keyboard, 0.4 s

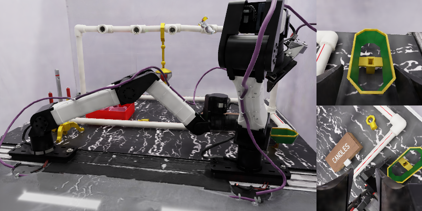R 365 180 782, 40 70 60, 54 35 -77, 40. L 368 340 722, 99 1 -11, -11 -2 -99, 88. Camera 383, 0 31 95, 100 0 0

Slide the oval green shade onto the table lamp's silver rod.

R> x1
